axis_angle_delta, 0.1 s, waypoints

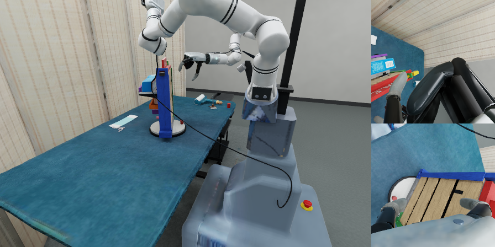R 369 -29 324, 22 55 -81, 50 65 58, 86, tips -5 74 141, -13 147 153, -15 87 76, -34 79 72, -51 80 66. L 509 47 583, 55 -72 -41, -3 -51 86, 88, tips 6 71 142, 17 149 151, 21 87 84, 37 78 73, 54 80 67. Camera 1 906 486, 34 -85 -40, -93 -37 -1

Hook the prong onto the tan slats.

right position: 0.1 -3.1 -0.8; rotation: -0.22 0.81 -0.54 7.3; gripper: 7.6; thumb: 0.0 0.2 -0.1; index: 0.0 -0.3 0.0
left position: 0.0 0.0 0.0; gripper: 8.9; thumb: 0.0 0.2 -0.1; index: 0.0 -0.2 0.0; ring: 0.0 0.0 0.0
